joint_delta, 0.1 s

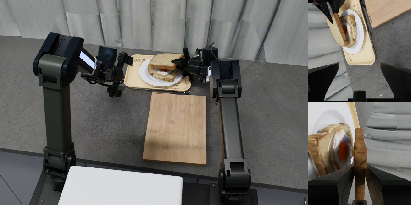R joints 7 164 117 20 -51 70, 625 -47 88, 49 82 -29, 17 24 96, 16. L joints -12 110 54 14 10 -80, 460 126 152, 66 -31 -68, -62 28 -73, 83. Camera -422 -67 1015, 66 7 -75, 10 -100 0

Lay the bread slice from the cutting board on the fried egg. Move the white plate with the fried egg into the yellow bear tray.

R500506501501508498499 L500500500500500500501
